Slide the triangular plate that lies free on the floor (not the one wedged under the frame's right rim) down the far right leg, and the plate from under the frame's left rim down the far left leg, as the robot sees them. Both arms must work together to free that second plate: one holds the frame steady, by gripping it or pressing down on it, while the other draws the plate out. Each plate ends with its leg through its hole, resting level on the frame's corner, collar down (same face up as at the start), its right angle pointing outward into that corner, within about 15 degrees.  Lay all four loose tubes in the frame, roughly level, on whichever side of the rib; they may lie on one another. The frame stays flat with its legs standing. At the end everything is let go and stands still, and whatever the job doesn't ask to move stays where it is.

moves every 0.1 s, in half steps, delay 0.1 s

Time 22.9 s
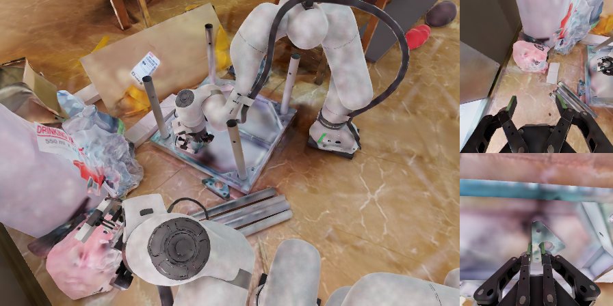C558 R468755426509598518409500542019e551614439 L445658286455587521540499592085e589617241

R503502501500500500515
R500502500500500500509
hold
R498504501
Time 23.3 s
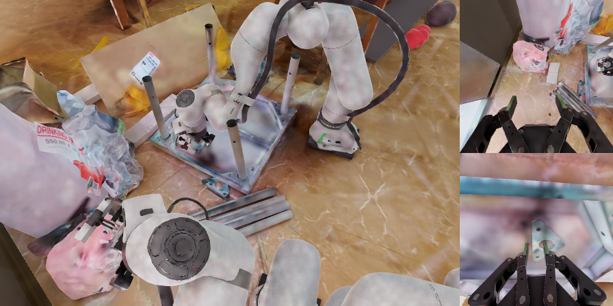C558 R468754427509598518409500542034e551614439 L445658286455587521540499592085e589617241

R500486500
R499468498
R497454499493500504500
R499448498487500506500
R497462499476500511500
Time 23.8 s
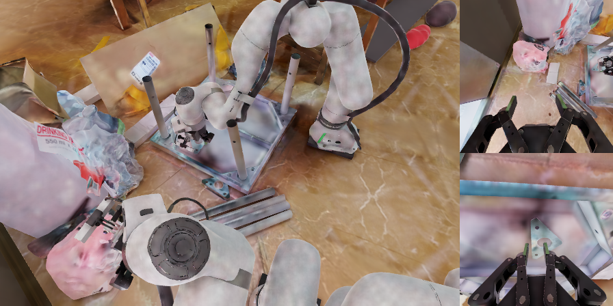C558 R468751426508598516409500543034e553612439 L445658286455587521540499592085e589617241

R494478499465500516500
R493494500456500520540
R491504501452500523540
R490504500452500523540
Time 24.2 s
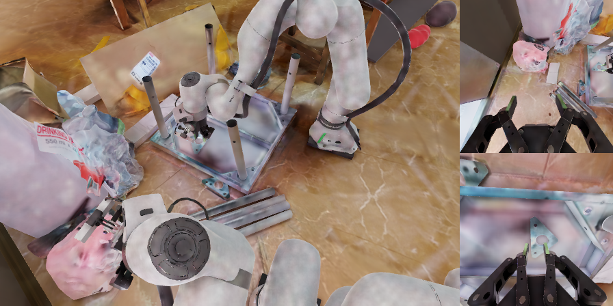C558 R466747426500600499409500543041e557609444 L445658286455587521540499592085e589617241

R488502496452500523540
R484500491452500523528
R479502487451500524516
R474504486449502525505
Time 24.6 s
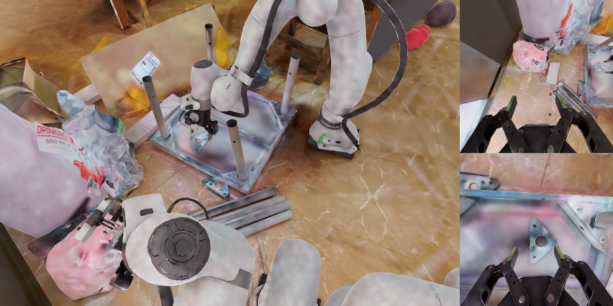C558 R466747427489596476409501542084e560609455 L445658286455587521540499592085e589617241

R468506485449502525500
R464506483448502526500
R459502482445504525500
R455496480443504527500
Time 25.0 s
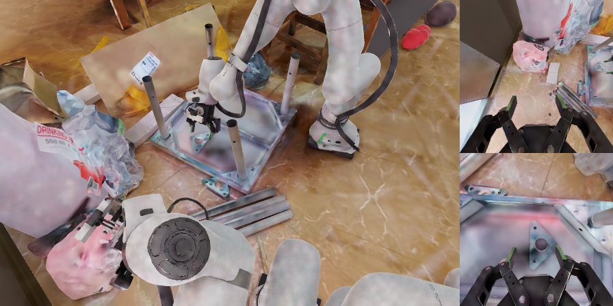C558 R466748427481587455409501541086e562614472 L445658286455587521540499592085e589617241

R450490480441506528500
R447484483441506530500
R442480486441508530500
R441482492452508525500
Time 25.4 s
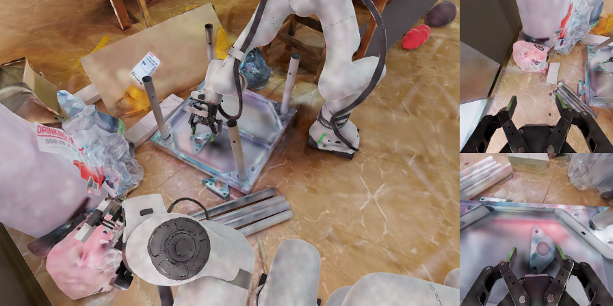C558 R466750425474573436408502539086e565628492 L445658286455587521540499592085e589617241

R440484497463510520500
R443486498474508515500
R448486499482506512500
R452482501487506509500
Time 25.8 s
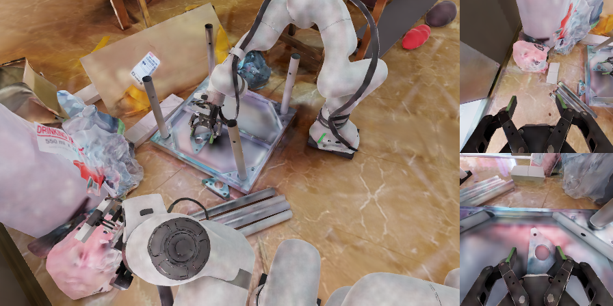C558 R464753424468560426409502541086e568642504 L445658286455587521540499592085e589617241

R457478505490504510500
R461476507491504508500
R462474509493504507500
R462474509493504507500
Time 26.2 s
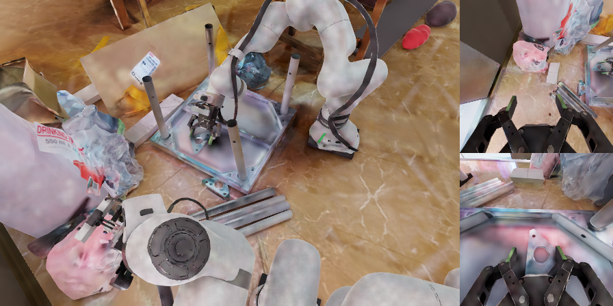C558 R463753424468558425409501541086e568645505 L445658286455587521540499592085e589617241

R464474507492504506500
R468478507492504506500
R481486503492504503500
R492494503
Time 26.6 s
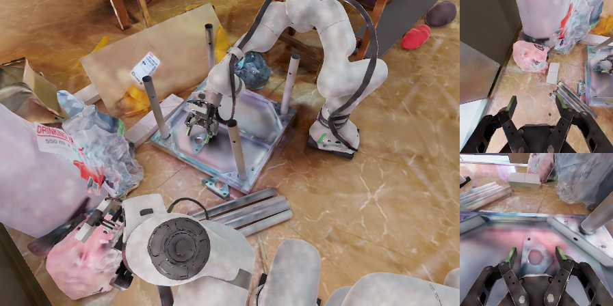C558 R459751424465556425409500542086e568646505 L445658286455587521540499592085e589617241

hold
R503502498
R503500498
hold
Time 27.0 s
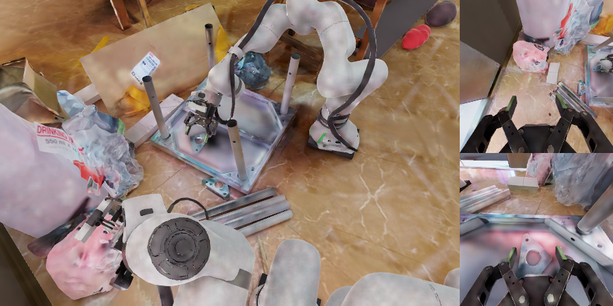C558 R459750425464553424410500543086e569649507 L445658286455587521540499592085e589617241

hold
hold
R503502501
R504504502
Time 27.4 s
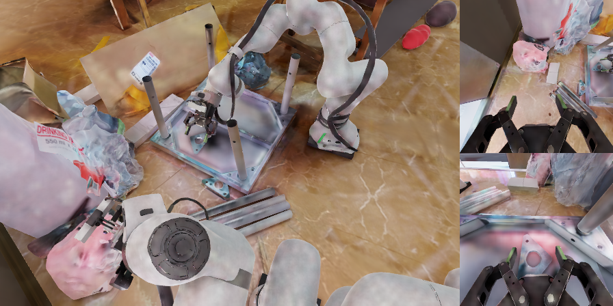C558 R458750424464553423410500543086e569649507 L445658286455587521540499592085e589617241

R504504502
R504508502
R504514502504502499500
R504518502
R505524504504504499500
R504526502504504499500
R503526501504506499500
R502526499
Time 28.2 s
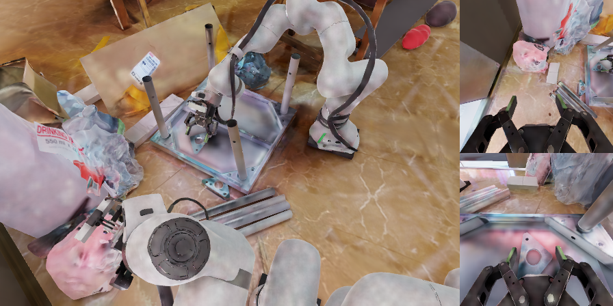C558 R459751425464554424410501544086e569650507 L445658286455587521540499592085e589617241

R501524494
R501522494
R500522493
R501522494
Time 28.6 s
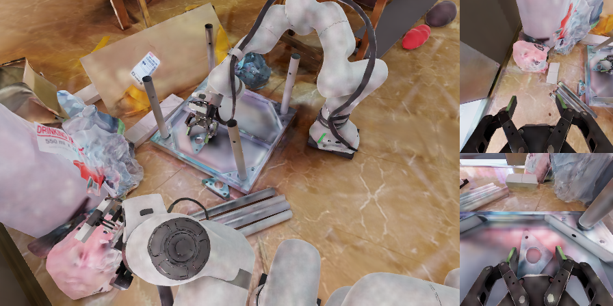C558 R459753426463555425410501544086e569650507 L445658286455587521540499592085e589617241

R500524493
R498522494
R498518494
R498516494
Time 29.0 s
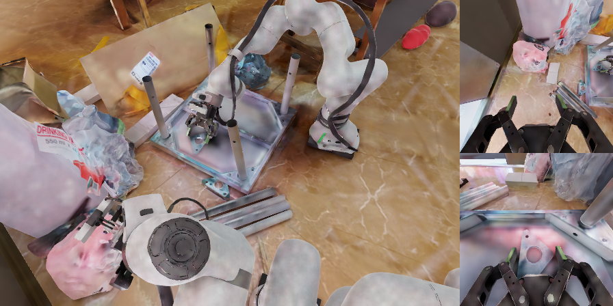C558 R460754426463555425411502545086e569650507 L445658286455587521540499592085e589617241

R497514495
R497514495
R498514494
R501510494
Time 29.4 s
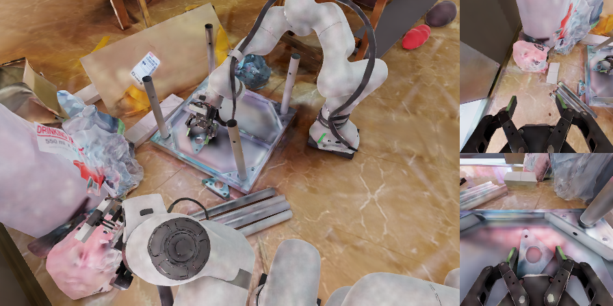C558 R459755425462555425411501546086e568651507 L445658286455587521540499592085e589617241

R501506497
hold
hold
R501496504
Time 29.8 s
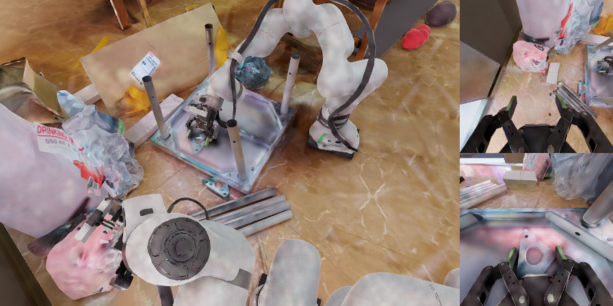C558 R459756424462555426411500546086e568653507 L445658286455587521540499592085e589617241

R501496504
R501496504
R501496504
R501496504
R501496504
R501496504
R499496503
R501496502
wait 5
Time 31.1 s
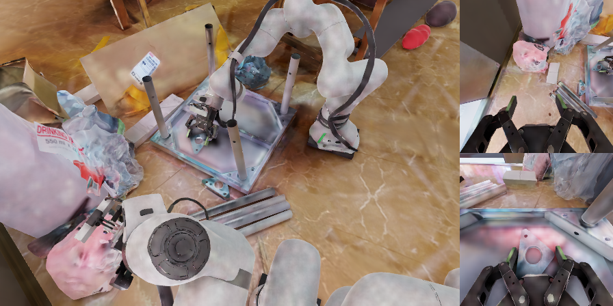C558 R459756425461555426411500546086e568653507 L445658286455587521540499592085e589617241

R502502499
R503504498
R503506498
R503508498
R503510498
R503512498
R502514499
R502516499
R502518499
R501518497
R501518497
R499516496
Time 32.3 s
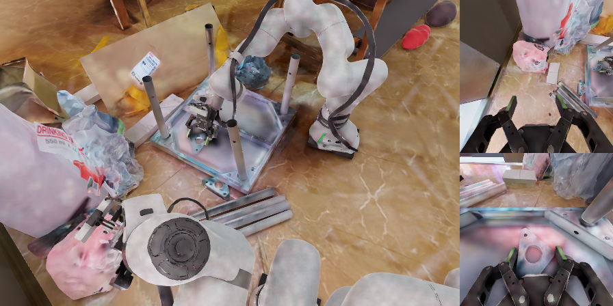C558 R459756425462555426411500546086e568652507 L445658286455587521540499592085e589617241

R499516496
R499516496
R499516496
R499516496
R499516496
R500500500
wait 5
R500498500500500500494
R498498501500500500494
R498498501500500500490
R498496504500502500495
R498496504500502500460
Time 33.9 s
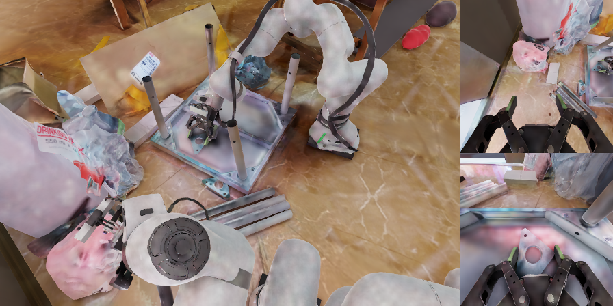C558 R459756425462555425411500545081e568652507 L445658286455587521540499592085e589617241

R498496504500502500460
R498498504500502500460
R498496504
R498496504
R498496504
R498496504
R498496504
R498496504
R498496504
R495478511
R490458517502502499490
R477418530505504497490
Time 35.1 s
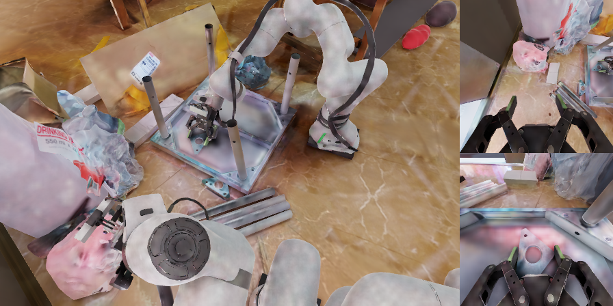C558 R459756425462555425411500545081e568652507 L445658286455587521540499592085e589617241

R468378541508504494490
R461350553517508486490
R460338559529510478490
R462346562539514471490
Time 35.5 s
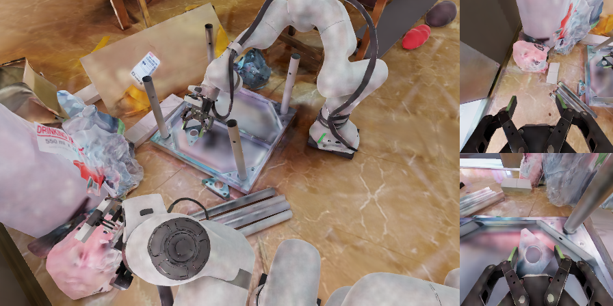C558 R453743431461556427412500547079e570643504 L445658286455587521540499592085e589617241

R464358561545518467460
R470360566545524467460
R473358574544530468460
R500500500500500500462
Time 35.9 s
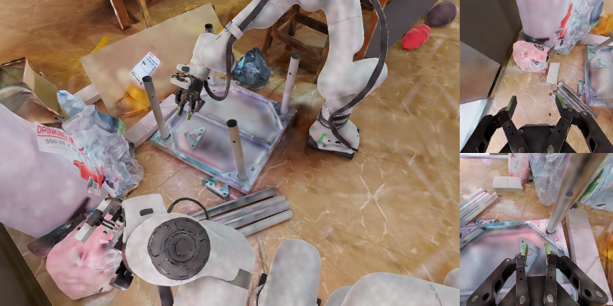C558 R448724440466573441416504554033e571620490 L445658286455587521540499592085e589617241

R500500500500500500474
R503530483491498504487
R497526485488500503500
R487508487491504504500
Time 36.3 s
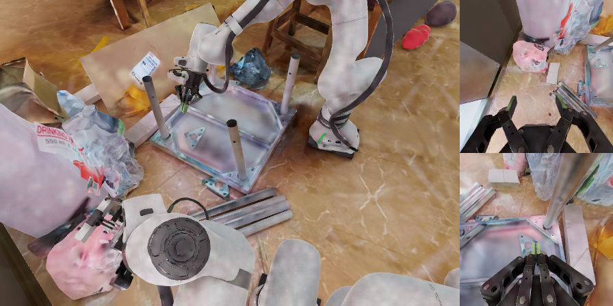C558 R449721442469578446416504554001e572613482 L445658286455587521540499592085e589617241

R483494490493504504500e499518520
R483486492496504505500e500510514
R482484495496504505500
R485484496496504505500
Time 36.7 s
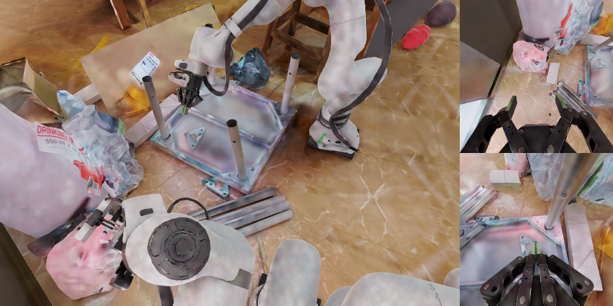C558 R449723441468577444416504554001e571615484 L445658286455587521540499592085e589617241

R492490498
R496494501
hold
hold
